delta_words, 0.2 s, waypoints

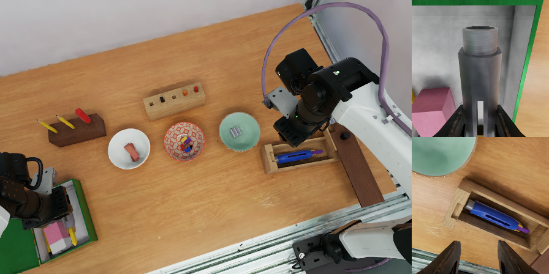R 203 605 201, 1 100 -2, 80 0 61, 34. L -359 698 28, 4 100 -4, 91 -2 41, 24. Camera 759, 0 95 31, 100 0 0

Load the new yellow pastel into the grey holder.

R right 0 open 1 L left 4 down 19 away 7 tipaway 1 close 11
